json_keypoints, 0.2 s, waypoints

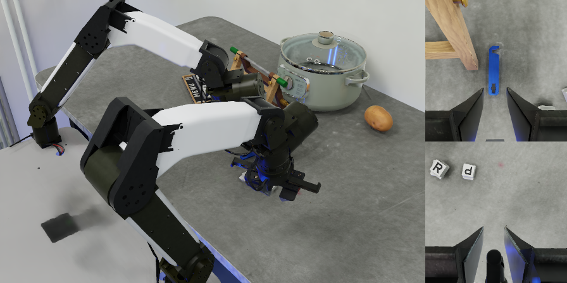R 245 -277 97, 32 14 -94, 39 -92 -1, 25. L 350 -68 47, 36 -6 -93, -14 -99 1, 27. Camera -263 -715 736, 49 62 -61, 78 -62 0
{"right": {"points": [206.0, -293.7, 208.9, 235.9, -255.9, 96.8, 253.4, -297.1, 96.5]}, "left": {"points": [307.0, -61.0, 158.3, 347.0, -91.6, 46.9, 353.5, -44.9, 46.4]}}

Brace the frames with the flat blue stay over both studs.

{"right": {"points": [201.5, -292.0, 212.7, 233.4, -256.5, 100.4, 248.5, -298.8, 100.3]}, "left": {"points": [308.7, -60.4, 158.8, 341.5, -88.7, 44.3, 347.3, -41.1, 44.3]}}
